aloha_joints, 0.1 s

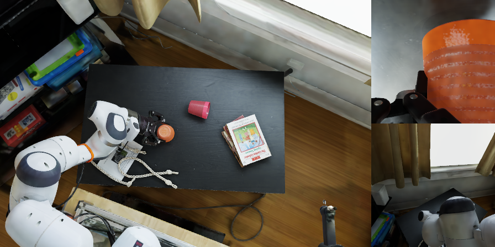R joints 80 90 -37 -102 20 145 126, 438 105 59, 13 -74 -67, 99 14 4, 69. Camera 244 -82 1485, 18 8 -98, 35 -94 -2
[1.398, 1.577, -0.649, -1.776, 0.350, 2.525, 2.201, 0.78]

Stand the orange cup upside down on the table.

[1.347, 1.613, -0.619, -1.718, 0.310, 2.488, 2.229, 0.33]
